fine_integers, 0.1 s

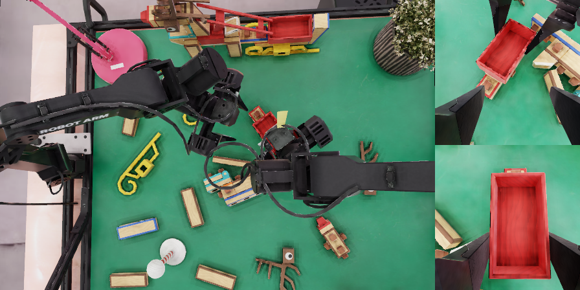R 57 -59 69, 40 27 -88, 60 -80 2, 52. L 94 33 119, -24 -59 -77, -93 37 1, 64. Camera 13 -20 822, 5 13 -99, 0 -99 -13
5705,-5899,6902,-27690,-9271,-7185,5164,9444,3284,11949,14147,-20849,5013,6413

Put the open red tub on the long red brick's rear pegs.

5887,-6057,6296,-27693,-9157,-6498,3712,9448,3264,11965,14142,-20849,5014,6482
